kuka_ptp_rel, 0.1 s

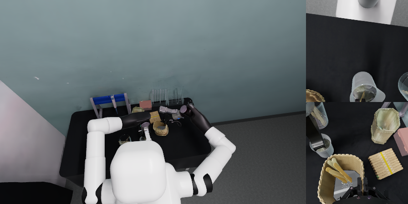R joints 64 52 -67 -83 32 25 54, 508 -136 169, 21 64 -74, 97 -21 10, 3. L joints -102 4 126 -75 -12 -13 -60, 420 4 98, 0 0 -100, -21 98 0, 4. Camera -111 -24 1213, 62 -4 -79, -8 -100 -1

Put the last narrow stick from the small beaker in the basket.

R: GRIP(0.0)
L: PTP_REL {A1 -0.28, A2 0.58, A3 -0.27, A4 -0.63, A5 -0.37, A6 0.74, A7 0.07}
L: GRIP(0.0)
